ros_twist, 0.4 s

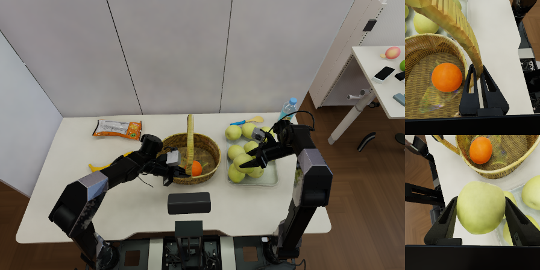R 278 -204 165, 2 82 -58, 84 -33 -43, 67. L 235 10 152, -2 -86 -50, -100 3 0, 8. Camera -137 -23 941, 57 -3 -82, -4 -100 1

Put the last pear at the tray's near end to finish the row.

right_twist: {linear: {x: 0.008, y: -0.240, z: -0.108}, angular: {x: -0.10, y: -0.17, z: -0.27}}
right_gripper: {position: 0.052}
left_twist: {linear: {x: 0.000, y: 0.000, z: 0.000}, angular: {x: 0.00, y: 0.00, z: 0.00}}
left_gripper: {position: 0.000}
